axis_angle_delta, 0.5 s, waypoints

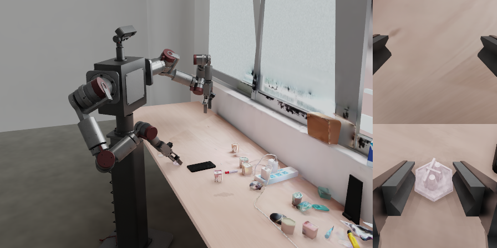R 298 -65 16, 31 60 -74, 89 -45 1, 38. L 312 467 145, -1 2 -100, -1 -100 -2, 82. Camera 934 -1679 869, -32 88 -34, 94 34 0

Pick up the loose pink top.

right position: 0.4 0.1 2.6; gripper: 2.3
left position: 0.0 0.0 0.0; rotation: -0.17 -0.86 -0.48 0.1
